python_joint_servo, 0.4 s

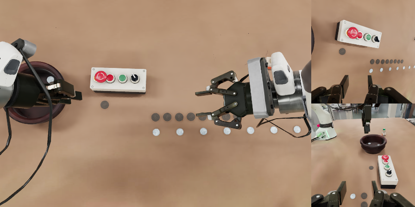R joints 17 -10 -5 -148 75 118 -130, 389 -236 244, -4 87 -50, 100 4 -1, 50. L joints -42 0 -3 -135 -50 152 -13, 402 91 222, 6 -56 -83, 18 -81 56, 38. Camera 267 -113 892, 18 -2 -98, 2 -100 2
right.servo_j([0.296, -0.171, -0.082, -2.586, 1.304, 2.065, -2.265])
right.gripper.move(0.050)
left.servo_j([-0.732, -0.005, -0.056, -2.364, -0.879, 2.655, -0.228])
left.gripper.move(0.038)

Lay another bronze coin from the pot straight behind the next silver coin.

right.servo_j([0.299, -0.172, -0.082, -2.588, 1.306, 2.068, -2.265])
left.servo_j([-0.801, 0.260, -0.023, -2.115, -0.273, 2.543, -0.689])
